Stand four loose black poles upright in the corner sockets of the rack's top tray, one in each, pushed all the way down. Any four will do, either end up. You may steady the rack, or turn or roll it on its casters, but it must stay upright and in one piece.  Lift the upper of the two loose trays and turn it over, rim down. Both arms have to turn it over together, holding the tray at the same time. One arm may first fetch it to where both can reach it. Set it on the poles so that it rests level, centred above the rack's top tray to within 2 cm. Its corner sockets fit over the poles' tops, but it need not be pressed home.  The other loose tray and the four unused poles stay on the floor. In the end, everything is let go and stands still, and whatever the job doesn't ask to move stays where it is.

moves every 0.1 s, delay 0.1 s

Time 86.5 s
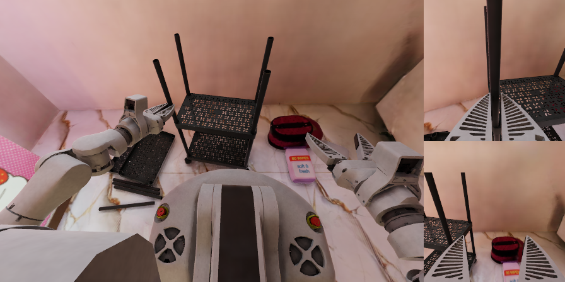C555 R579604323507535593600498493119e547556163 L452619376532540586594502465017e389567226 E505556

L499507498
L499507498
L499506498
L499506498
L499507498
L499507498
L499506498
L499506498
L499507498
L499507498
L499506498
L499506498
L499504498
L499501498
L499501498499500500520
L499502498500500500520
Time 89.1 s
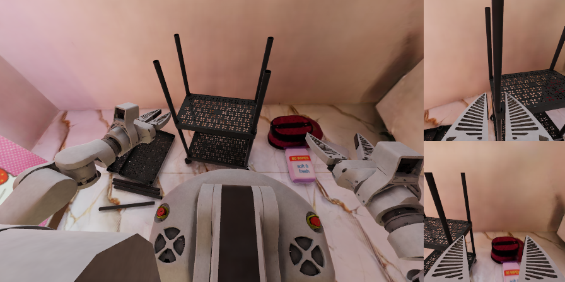C555 R579604323507535593600498493119e547556163 L445620365533543584592506461035e388560218 E505556

L470544480488514519500
L469544488488515521500
L469542489489515521500
L469540490489516521500
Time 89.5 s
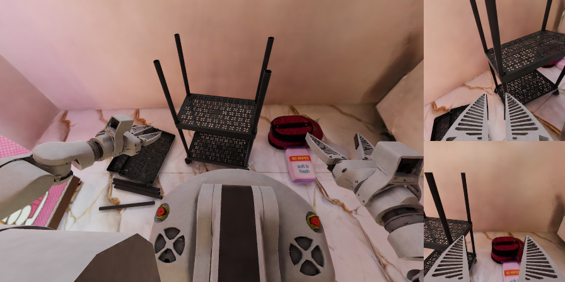C555 R579604323507535593600498493119e547556163 L433637357534563570579521443035e382548223 E505556

L468540491489516521500
L467539492489515521500e496482541
L468540491489515521500e499486542
L467535496490515521500
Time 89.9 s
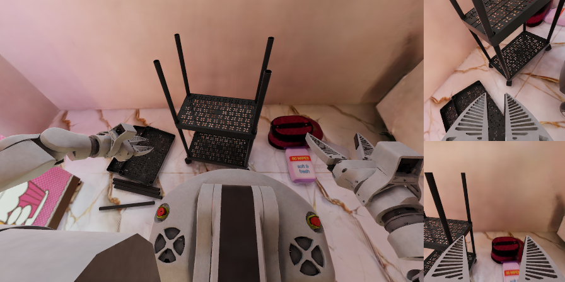C555 R579604323507535593600498493119e547556163 L421654351526582550556530423035e379539239 E505556

L467533497491515521500
L466532498491516521500e509486552
L466530502492517521500e507511537
L465521516494516522500
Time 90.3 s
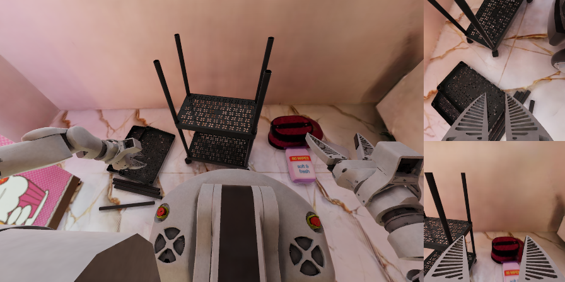C555 R579604323507535593600498493119e547556163 L409674342510595530529526408035e381535257 E505556

L465522520494516523500e507546520
L467526520493517523500e512552520
L472530515492517521500e517550523
L477531511492516519500
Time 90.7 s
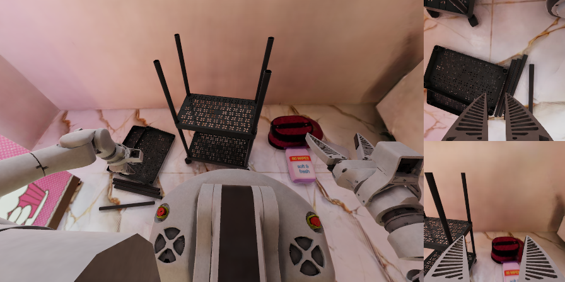C555 R579604323507535593600498493119e547556163 L392687341485597517499517402035e384549265 E505556

L477532506491514518500
L481536505493511514500
L486539507496508510500
L492537505498505506500
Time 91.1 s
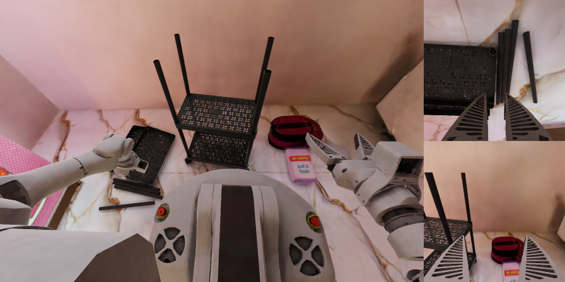C555 R579604323507535593600498493119e547556163 L381702340463592510477502403035e393564273 E505556

L497534506499502502500
L499526505
L501519505
L502509504
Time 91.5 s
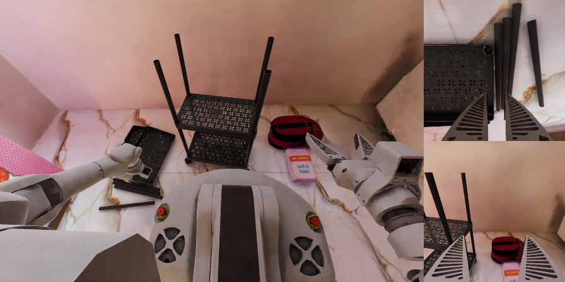C555 R579604323507535593600498493119e547556163 L378715341460591509474498403035e400573278 E505556

L502503503
L501500503
L501500503
L501500503
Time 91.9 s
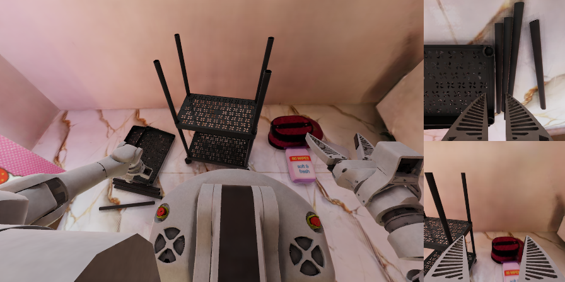C555 R579604323507535593600498493119e547556163 L379716341460591509474499403035e402574279 E505556

L501500502
L501500502
L501500502
L501500502
L501500502
L501500502
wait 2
L497508502
L494516503
L493517503
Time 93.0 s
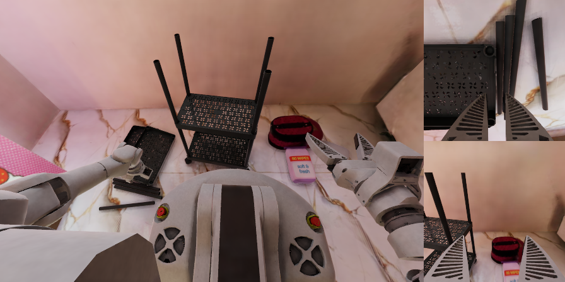C555 R579604323507535593600498493119e547556163 L378719342460591510474499404035e404575280 E505556

L495515504
L496512503
L497510502
L498508502
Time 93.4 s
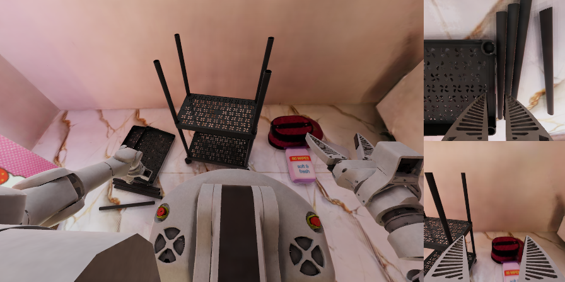C555 R579604323507535593600498493119e547556163 L375724343460591510474499404035e409577284 E505556

L499506502
L500503501500500500465
L500501501500500500465
L500500500500500500485
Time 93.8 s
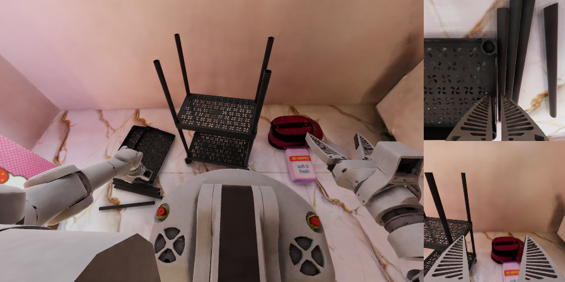C555 R579604323507535593600498493119e547556163 L374726343460591510474499404009e412578286 E505556

hold
hold
hold
hold
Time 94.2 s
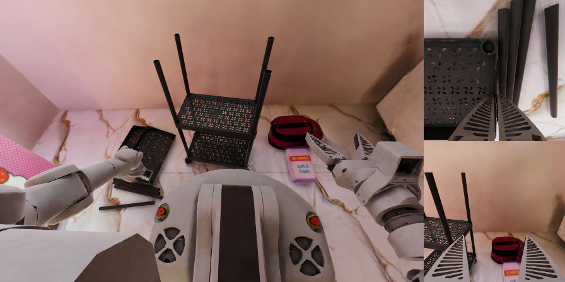C555 R579604323507535593600498493119e547556163 L375726343460591510473499404003e412578286 E505556

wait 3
R488502503497496504460 L500491500
R476504507494493508460 L500481500
R457504512491488512477 L498467500
R442504515489483516500 L497458499
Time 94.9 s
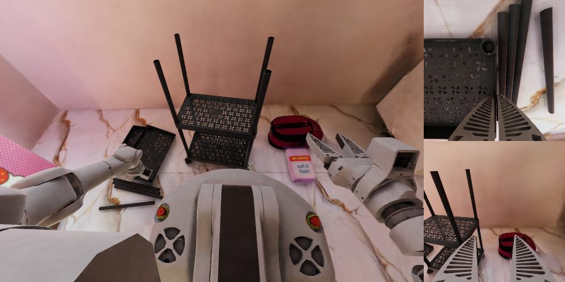C555 R571607324497542591600507500074e549563167 L376721343460591510473499404003e406575283 E505556

R434502514489482517500 L497445495501499500497
R431499514489482517500 L499436490501498499497
R429497511489482517500e533564585 L502435480501496498497
R428495509489483517500e568545579 L504437473502494497497
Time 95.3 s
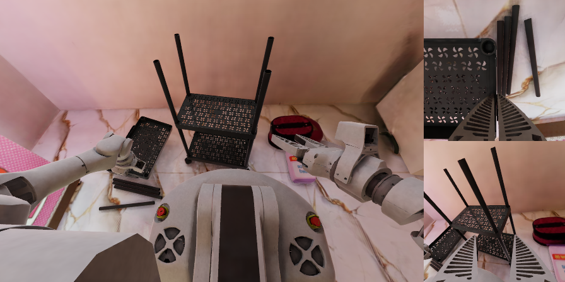C555 R546609327466552579593532520074e556588188 L377698342462592511476501403003e392561274 E505556

R421502503486481517500e574531573 L508443463502491496497
R408503497483477519500e570526577 L509447456502490496497
R398503493481475521500e565520578 L511449454502490496497
R394503490480474522500e557514578 L509449453502490496497e489470444
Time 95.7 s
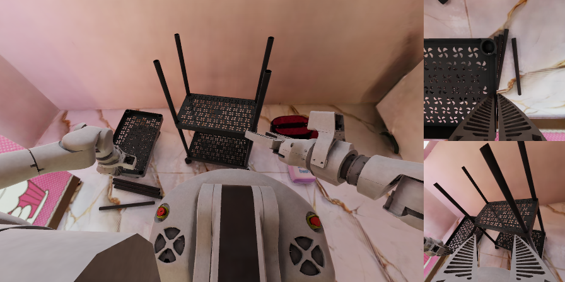C555 R524608329446550568582549529074e569598206 L382674331468594511489508401003e382541265 E505556

R398504489480475520500e545510574 L517452432500487493497e486491418
R412506492482479517500e529506567 L521444414500484491497e485493399
R438504505489487511500 L514430406501480491497e487486387
R438498502492488512500 L505419401501477491497e492474383
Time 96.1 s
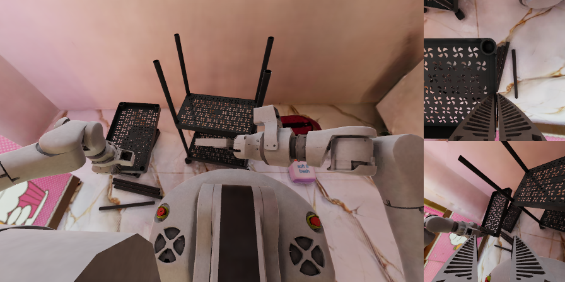C555 R485610323417544534555576535074e580602229 L392661325475596514497514401003e380536250 E505556

R434494500492487514500e489502542 L500416400501477492497e498457388
R433496498491487514500e488499543 L500419404501478493497e507446397
R437498503491489513500 L505433415500482494497e514447413
R434496501491488513500 L510452430499486495497e520457431
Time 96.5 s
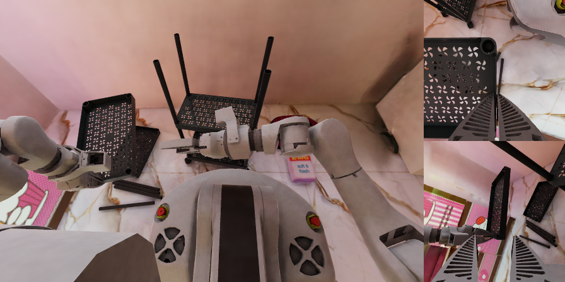C555 R457610319405529512531590532074e574602245 L396633301482597515521519404003e379527219 E505556

R439494499492488512500e472492543 L510469454499490496497
R446494499493490511500e476489541 L508475469500493496497
R457496505495493508500 L506481480501495497497
R463496503496494507500 L504487485501496498497
